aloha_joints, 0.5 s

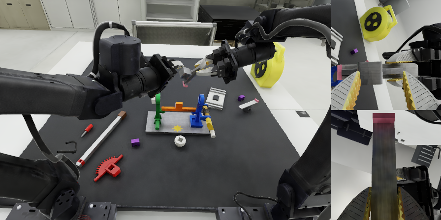R joints 8 100 83 -64 -72 79, 314 -61 280, -6 95 -32, -92 -18 -34, 20. L joints -40 64 32 23 -1 -60, 287 11 289, 74 -66 -14, -25 -46 85, 36. Camera -155 38 522, 76 -1 -65, 2 -100 4
[-0.693, 1.116, 0.559, 0.409, -0.013, -1.039, 0.40, 0.142, 1.739, 1.449, -1.124, -1.248, 1.373, 0.22]

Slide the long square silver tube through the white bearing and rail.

[-0.694, 1.054, 0.514, 0.364, -0.014, -1.032, 0.40, 0.142, 1.739, 1.449, -1.123, -1.248, 1.376, 0.00]
